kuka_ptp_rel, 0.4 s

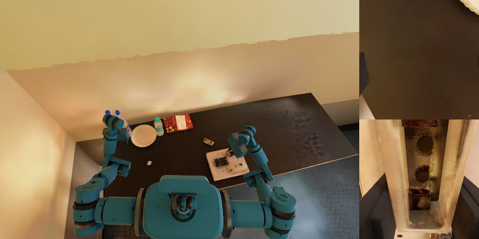R joints 139 -80 58 95 51 -124 -61, 429 -327 90, -6 17 -98, -93 -36 -1, 27. L joints -124 -89 105 -111 -15 142 -25, 464 423 145, 0 0 -100, 2 -100 0, 72. Camera -113 15 1344, 54 1 -84, 3 -100 0

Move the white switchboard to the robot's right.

R: PTP_REL {A1 -1.62, A2 0.25, A3 -1.03, A4 -0.95, A5 -1.45, A6 2.51, A7 -1.29}
R: GRIP(0.0)
